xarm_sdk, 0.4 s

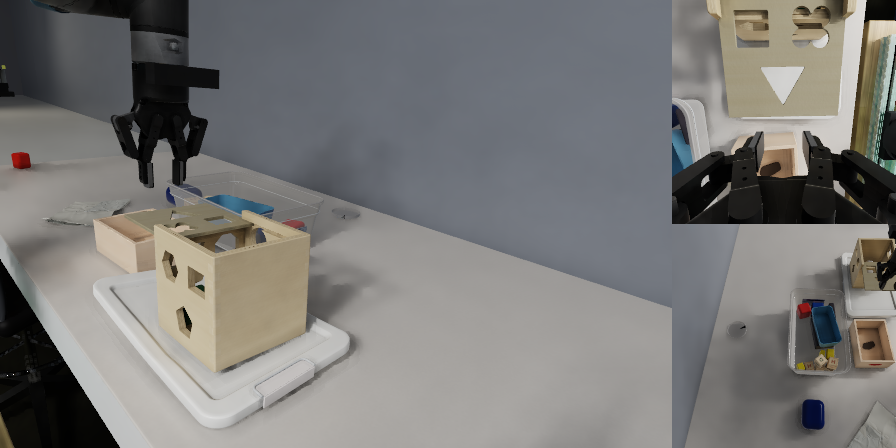R 360 -104 187, -5 0 -100, -100 -1 5, 38. Camera 72 -748 348, 68 66 -32, 71 -70 6
arm.set_servo_cartesian([359.5, -104.4, 187.0, 177.2, -0.1, -89.4])
arm.set_gripper_position(375)

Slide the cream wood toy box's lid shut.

arm.set_servo_cartesian([356.1, -94.9, 137.8, 177.2, 0.1, -89.3])
